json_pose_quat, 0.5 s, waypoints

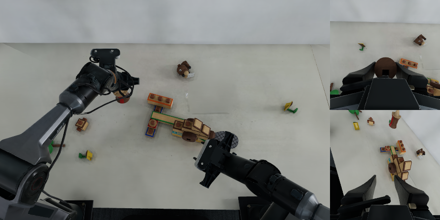R 180 -105 153, 46 48 -75, 85 -47 22, 45. L 404 165 192, 50 -1 -87, -1 -100 1, 47. Camera 2 2 849, 42 1 -91, 1 -100 0
{"right": {"position": [0.180, -0.105, 0.153], "rotation": [0.082, -0.786, -0.507, -0.344], "gripper": 0.045}, "left": {"position": [0.404, 0.165, 0.192], "rotation": [0.005, 0.967, -0.005, 0.257], "gripper": 0.047}}

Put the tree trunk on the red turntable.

{"right": {"position": [0.181, -0.106, 0.151], "rotation": [0.080, -0.789, -0.507, -0.339]}, "left": {"position": [0.327, 0.056, 0.175], "rotation": [0.027, 0.959, -0.121, 0.255], "gripper": 0.003}}
